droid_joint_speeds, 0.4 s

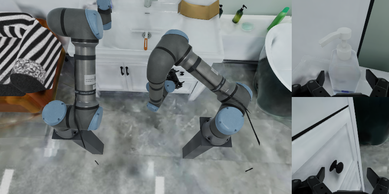R joints -28 -158 -115 -41 35 155, 475 -264 -242, 53 -73 -42, -85 -46 -27, 88. L joints -92 -140 -84 12 102 -11, 883 298 121, 84 18 -51, 24 -97 6, 87. Camera -299 -27 1120, 40 1 -92, 4 -100 1

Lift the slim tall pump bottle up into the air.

[0.00, 0.00, 0.00, 0.00, 0.00, 0.00, 0.00, 0.00, -0.01, 0.01, 0.00, 0.00, 0.00, 0.46]
